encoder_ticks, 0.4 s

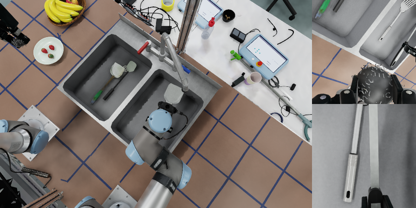R joints 92 -81 104 -113 -90 -11, 524 -218 168, -1 0 -100, 24 -97 0, 21. L joints -68 -87 -62 -133 61 -14, 437 264 552, 3 -53 -85, 63 -65 42, 40. Camera 492 -229 976, 13 12 -98, 64 -77 -1
3099,1129,3227,763,1026,1924,21,1275,1055,1339,537,2737,1887,40

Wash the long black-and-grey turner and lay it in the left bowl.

3001,1111,3112,899,1023,1622,0,1275,1055,1339,537,2737,1887,0
